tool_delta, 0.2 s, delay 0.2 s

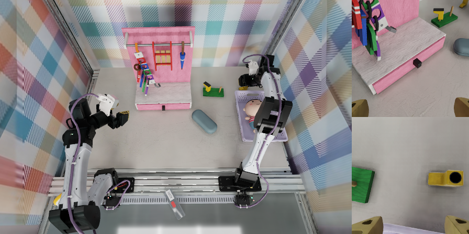R 390 814 693, -14 83 54, 99 7 14, 46. L -236 672 426, 56 42 71, 79 -1 -61, 64. Camera 954, 0 87 50, 100 1 0

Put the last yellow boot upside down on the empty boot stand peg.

R497548520488489500501 L500500500500500500501
